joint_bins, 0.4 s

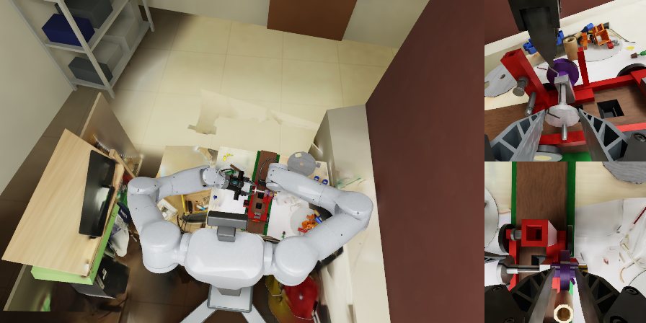R joints -9 -38 -14 -112 148 16 -68, 386 -157 112, 20 -3 -98, -10 -99 1, 21. L joints 32 -54 7 -82 -34 -13 -26, 388 -73 79, 7 -88 -48, -96 8 -28, 37. Camera -155 -47 1355, 48 3 -88, 10 -99 2

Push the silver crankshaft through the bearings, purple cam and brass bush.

130 130 129 125 130 129 126 64 128 127 128 128 128 128 128 0
